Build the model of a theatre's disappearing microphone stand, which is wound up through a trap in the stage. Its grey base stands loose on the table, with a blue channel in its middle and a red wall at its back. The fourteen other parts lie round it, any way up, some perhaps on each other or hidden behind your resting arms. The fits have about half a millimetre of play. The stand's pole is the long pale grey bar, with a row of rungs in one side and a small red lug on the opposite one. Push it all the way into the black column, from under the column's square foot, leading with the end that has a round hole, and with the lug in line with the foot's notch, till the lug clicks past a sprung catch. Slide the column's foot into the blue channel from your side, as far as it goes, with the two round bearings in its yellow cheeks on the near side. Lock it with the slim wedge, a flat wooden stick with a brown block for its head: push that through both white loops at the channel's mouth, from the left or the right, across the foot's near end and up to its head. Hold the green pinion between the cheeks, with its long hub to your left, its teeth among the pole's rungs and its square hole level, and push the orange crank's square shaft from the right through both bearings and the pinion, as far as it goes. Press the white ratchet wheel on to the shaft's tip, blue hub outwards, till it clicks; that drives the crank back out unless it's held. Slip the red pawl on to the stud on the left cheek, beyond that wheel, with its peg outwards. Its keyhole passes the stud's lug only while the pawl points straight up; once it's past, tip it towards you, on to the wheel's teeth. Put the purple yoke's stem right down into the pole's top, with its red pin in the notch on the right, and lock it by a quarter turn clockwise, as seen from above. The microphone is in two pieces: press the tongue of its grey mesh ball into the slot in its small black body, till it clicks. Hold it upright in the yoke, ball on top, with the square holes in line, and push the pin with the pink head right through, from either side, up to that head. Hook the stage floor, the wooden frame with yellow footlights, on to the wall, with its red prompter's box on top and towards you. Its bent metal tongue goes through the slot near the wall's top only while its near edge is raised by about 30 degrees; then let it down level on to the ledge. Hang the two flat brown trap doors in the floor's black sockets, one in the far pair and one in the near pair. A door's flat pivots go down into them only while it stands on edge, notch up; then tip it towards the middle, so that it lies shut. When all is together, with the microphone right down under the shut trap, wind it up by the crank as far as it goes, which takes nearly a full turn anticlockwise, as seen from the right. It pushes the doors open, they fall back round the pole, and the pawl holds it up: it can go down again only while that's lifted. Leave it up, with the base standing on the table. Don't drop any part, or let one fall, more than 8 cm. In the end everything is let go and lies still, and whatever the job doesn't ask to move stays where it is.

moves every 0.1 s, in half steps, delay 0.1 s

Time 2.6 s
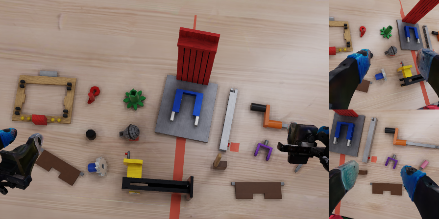C571 R555674303483581556598518504045e579643221 L448668300546548575588461471050e421625210

R418540480492446479500
R413542479490442481500
R416542480490442481500
R418542482492446479500
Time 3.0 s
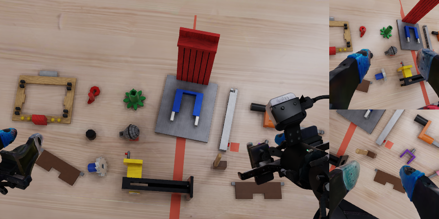C571 R538683299476587543591505541045e579644229 L448668300546548575588461471050e421625210

R416542480492446481500
R414542481490444481500
R418544480490444479500
R416544480490444481500
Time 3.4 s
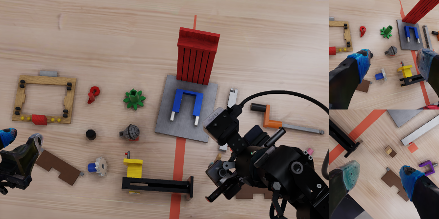C571 R521692295476593527569496573045e572651241 L448668300546548575588461471050e421625210

R418544480490446481500e451518569
R420544482492446479500e447512572
R424544484492444477500
R426542481490448479500
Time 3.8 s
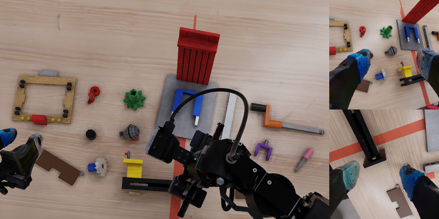C571 R505701290483598511535495593045e561654253 L448668300546548575588461471050e421625210

R430540485492452481500
R449530489495464486500e446494544
R467520493497476490500e465490534
R486510501499488494500
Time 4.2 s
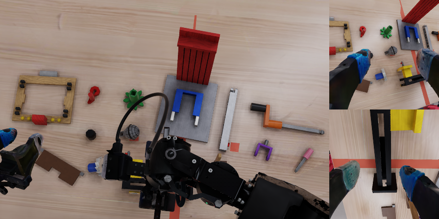C571 R494707287492600504510497599045e550655261 L448668300546548575588461471050e421625210

R492504499
R494498499
R496498500
R496498500
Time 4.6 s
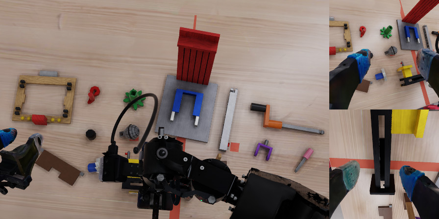C571 R494708287493600503508498600045e548654263 L448668300546548575588461471050e421625210

R496498500
R496498498
R496498500
hold
R494518501500500502494
R490534503500500502494
R496538500
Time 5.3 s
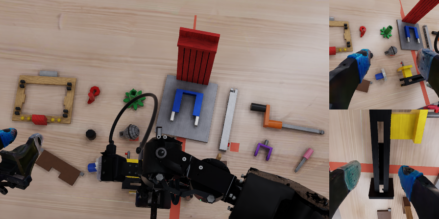C571 R492710288490599504508497600040e548654263 L448668300546548575588461471050e421625210

R500532496500500500500
R499526494
R503524494
R504522496
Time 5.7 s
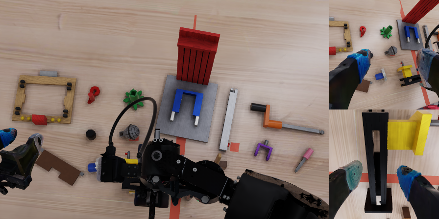C571 R491715288490599505508496600040e546655262 L448668300546548575588461471050e421625210

R501520494
R499520494e486510485
R499520494e486510483
R499516492
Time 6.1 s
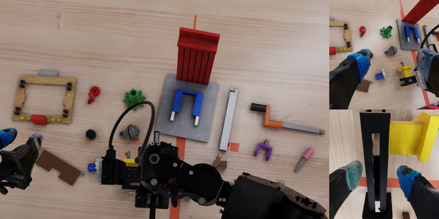C571 R491718288490599504507496600040e545656261 L448668300546548575588461471050e421625210

R502508498498502498460
R502504498498502498460
R502502498500502500476
R502502498500500500476
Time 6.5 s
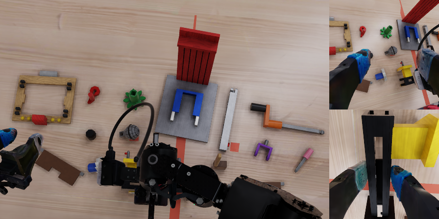C571 R491719288491599504507497600024e544656260 L448668300546548575588461471050e421625210

R504502498500500498476
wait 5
R500490498
R500480498
R499462510505504506490 Le515524492
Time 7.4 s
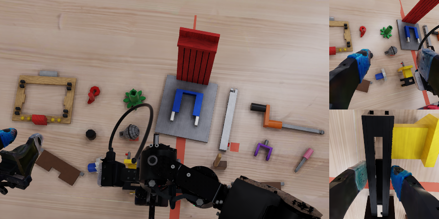C571 R492718286492600503507498600024e545656260 L448668300546548575588461471050e422626210

R500446524513508509490 Le519528492
R509442545525512511490 L500496504
R510444559536514516490
R517442573544516518490
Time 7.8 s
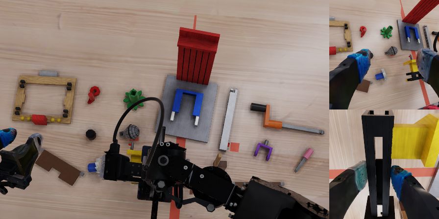C571 R494709294487597519515483597024e551656259 L447668300546548575588461472050e424628209

R520440576546514519490 Le516522494
R522434578548508519490 Le516522494
R526428580550506517490
R526420576552502515490
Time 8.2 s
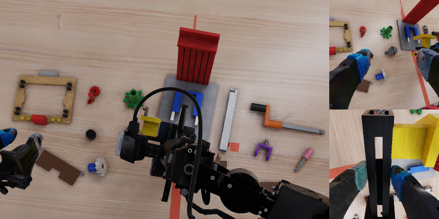C571 R500698308479584549525456586024e560653257 L447668300546548575588461472050e425630209

R525414572552498515490
R525408566552494513490
R527400566555492510490e539480488
R522396556555486506490e537480486 Le510512497
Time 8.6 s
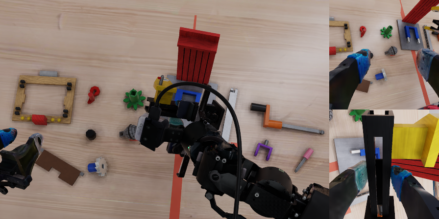C571 R506682320472561574526431567024e569649254 L448668300546548575588461471050e425631208

R519398544551484507490 Le510512497
R513402531549482503490
R513400525550480501490
R508398517550476499490
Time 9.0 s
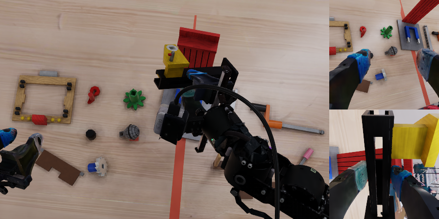C571 R509666326461534585520413545024e576644252 L447668300546548575588461472050e426632208

R507402509550474495490 L502500500
R502410500548472493490
R499416494545470491490
R496426484543468488490
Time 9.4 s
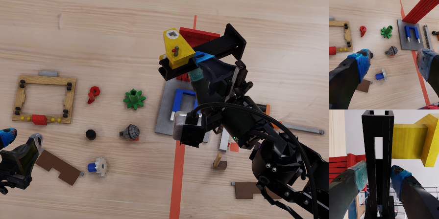C571 R510651325445512583508402520024e583638250 L447668300546548575588461472050e426632208

R496434478543468486490
R495446472539466484490
R495456468536466480490
R499470466534466478490
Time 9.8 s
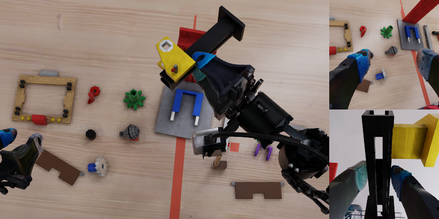C571 R509644319429502571496400498024e587632248 L447668300546548575588461472050e426632208

R500480464532466477490
R502492462530466475490 L518500500500504496500
R506500463527468473490 L534498501497510492500
R510510463523468471490 L566496499493518487500
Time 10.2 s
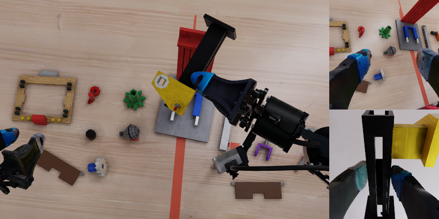C571 R509643310414504551481405475024e590627246 L449668300548548574587460470050e426632209

R514516462523468470490 L591494501490526481500
R520524464521468468490 L613492501488532477500
R525530465519468468490 L617492500488534477500
R533536470517468466490 L620490498488536477500e487540570
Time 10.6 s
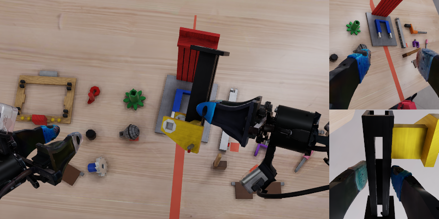C571 R513651300407522528467418454024e591623244 L470666300568544558572444458050e422636219

R537540472514470464490 L621492500488534477500e502554574
R546544477514472462490e501498494 L621488504489532475500
R550546479512472463490e501500494 L617490502487534475500
R555544486511476467490 L617490502487534475500
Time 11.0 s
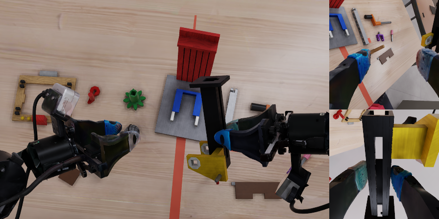C571 R523662294412547510457433439024e592622243 L494664299586536535550430449050e424646233

R555544488509478467490 L617490504489532475500e580576570
R544532498506484475490 L611490503488530477500e593570561
R528518503504490483490 L605488503488528477500
R513504505503496494490 L577492504492520483500
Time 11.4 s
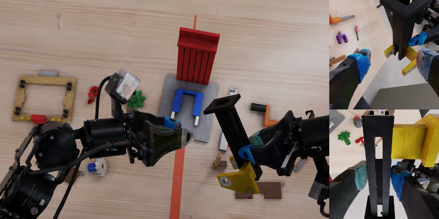C571 R533671292423564502452445432024e592621243 L516663299596524513527420447050e437658245

R498494504 L555496502495514488500e561522522
R496492504 L526500499495508494500e541516506
R497492506 L508498503
R497492506 L496500504
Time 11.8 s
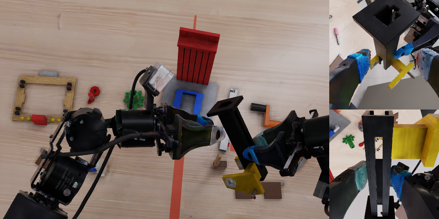C571 R533672292424565502452445432024e592621244 L523662299598519505519417448050e446661250

R496490504
R496492502
R498496502
hold
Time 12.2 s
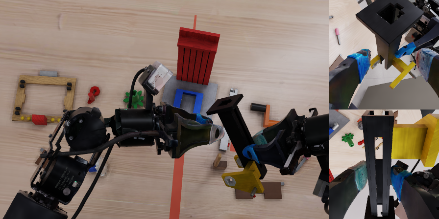C571 R533671292423564502453445431024e592621244 L523662299598519506519417448050e446661250

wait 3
L514506503
L524510504
L528510503500502502500
L524506504e544512498
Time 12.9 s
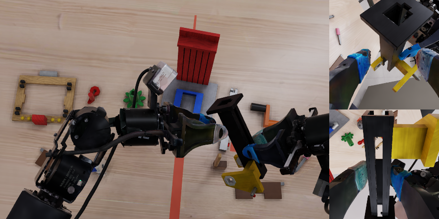C571 R533671292423564502453445431024e592621244 L525664299598520505520417448050e449662250

L516502502e543512492
L514496503
L514504501
L516504500
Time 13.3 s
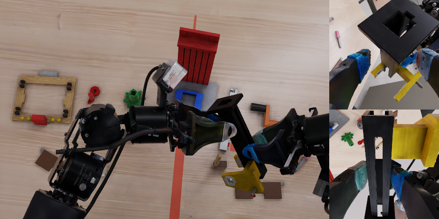C571 R533671292423564502453445431024e592621244 L528664300598520505520417447050e454663250

L518502498
L518502500
L512500501500500498460
L506498499500500498460
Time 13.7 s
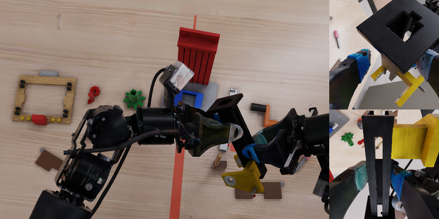C571 R533671292423564502453445431024e592621244 L531665300598520504519417448036e455663250

L502500500500500500464
L502502502500500502468
L502502502500500502468
L502502502500498500468e510502497
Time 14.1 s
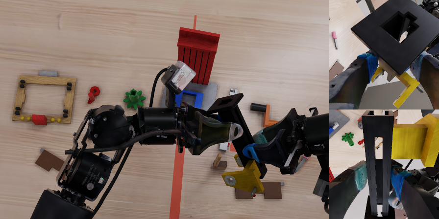C571 R533671292423564502453445431024e592621244 L531664300598519504518417447033e456663250

Le510502495
hold
hold
hold
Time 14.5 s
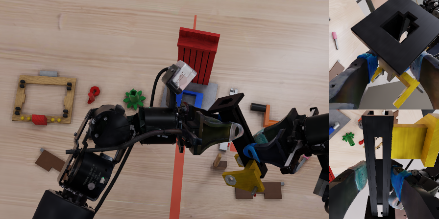C571 R533671292423564502452445431024e592621244 L531665300598520504519417447033e456663250

R498500498500498500514
R498500498500500500512
R498500498500500500509
L500494498
L500496498
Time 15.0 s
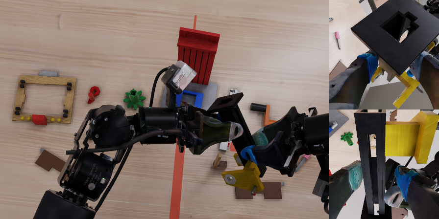C571 R533670292423563502453445431035e592620243 L531665300598521505520417447033e457664250

hold
R528478499
R554456499
R546466501
R521488506
R506502501 L500494500
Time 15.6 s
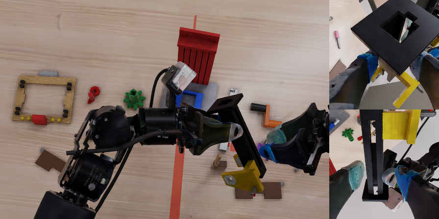C571 R539665291422563502454444431035e593618241 L531666300598521505520417448033e457664250

R506502501 L502494500
R506502503 L502496500
R504502502 L500496500
R504500502
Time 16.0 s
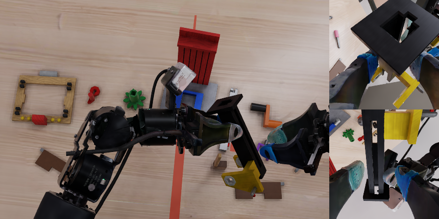C571 R539665292422563502453445431035e593618241 L531666300598520505520417448033e456664250

hold
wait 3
R493492511503504508500 L486508501502498504490
R484482520504506516500 L474516501505498506490
R468460537503514532506 L443536498509494513490
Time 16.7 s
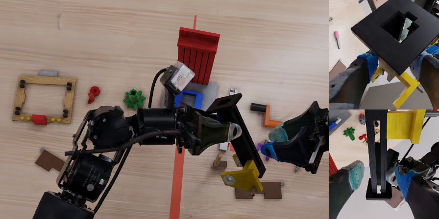C571 R538663293420560504454444431035e593618242 L529666300598521506521418446033e454663248

R459446552506522544506 L421550496514490517490
R462436562507526550500 L407562495516486518490
R468432564505526552500 L403564494516486518490
R479430567503528552500 L401566492514486521490
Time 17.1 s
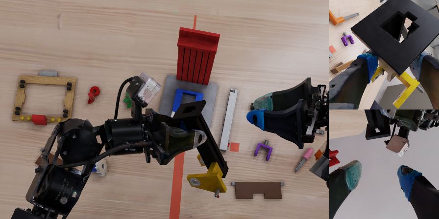C571 R530650306407530521464433435041e592622244 L512676300594530517534428439033e446661241

R487430566503528552500e487538511 L399566494514486523490
R501434566503530550500e485542508 L403562494514488521490
R511434567499532552500 L407560495512488519490
R523438568497532553500 L431546495507490513490
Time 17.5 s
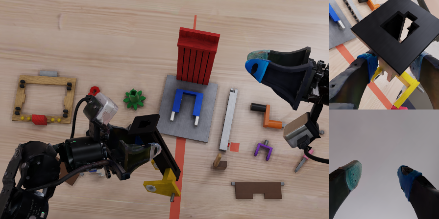C571 R529634319409494541478424439041e589628247 L494688299587540528548441435033e438658234

R531442567497532551500 L451534495505492510490e461476492
R541452566495534549500 L476518496503496506490e458474502
R549456563495534551500e473546509 L489516491499502506490
R556466561493532551500e467552507 L499508492
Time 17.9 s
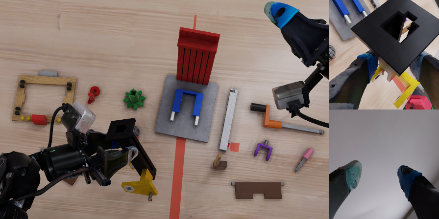C571 R536622333428465560493418443041e586633250 L487691299584543533553445435033e433654232

R566472560491534551500 L499504494
R574484557489536549500 L500504496e473484511
R576492553489534549500 L500504496e469480513
R577506548487532550500e463538510 L497506494
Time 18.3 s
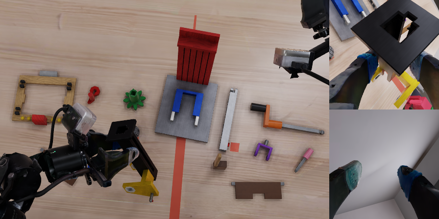C571 R550616344460448575510416447041e580641252 L487692298584543532553446435033e431653233

R579514544487534550500e459540510
R582528538485534550500
R582538536483532548500 Le474482517
R579552530479532548500 Le472478519
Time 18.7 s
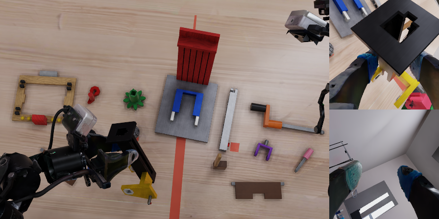C571 R566618353497448585527418450041e573646254 L488691299584542533553445435033e429652234

R575558527479532548500 L498504498
R568566519479532546500e461524512
R564576516477530547500e459522512
R557584506477530547500 Le479482514
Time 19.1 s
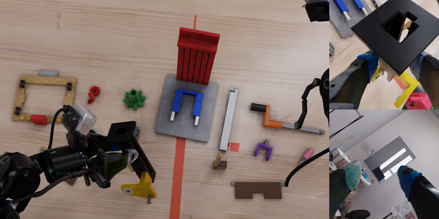C571 R581629358532465588543423454041e567650257 L487692299584543532553445435033e426650236

R550594501475530547500 Le478482516
R538600496473528547500
R531604491473528547500
R518604484473528547500
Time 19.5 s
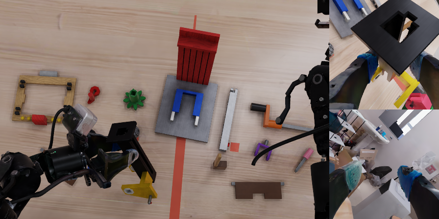C571 R590649357557496582558432456041e560652259 L487692299584543532553445435033e424648237

R510608481470526545500
R495610474468524545500 Le484484516
R489610469466524546500 Le482482516
R472608463466522546500
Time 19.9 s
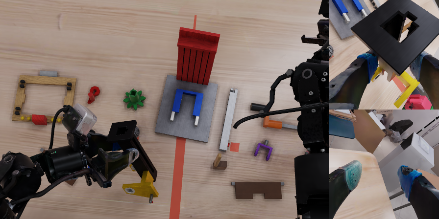C571 R591671352566533567571443458041e554653262 L487692299584543532553445435033e423647238

R463606457466520546500
R451602455466518546500
R445596449464518544500
R434586446464518544500 Le487488513
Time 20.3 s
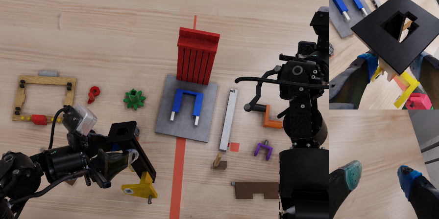C571 R583691343559567546580457458041e549654264 L487692299584543532553445435033e422646239

R428582445464516544500 Le487486513
R420570442464514542500
R415564438464514542500
R407552439464512542500
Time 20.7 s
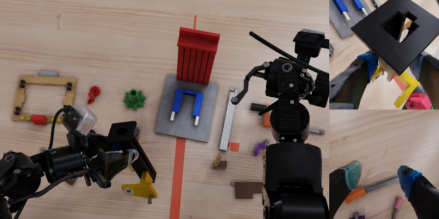C571 R568707332539590520587472458041e544653265 L487692299584543532553445435033e421645240

R405544437464512542500e491496507
R401532436464512542500e494496505
R403524436464508538500 Le491488513
R405514439465506536500 Le489488513
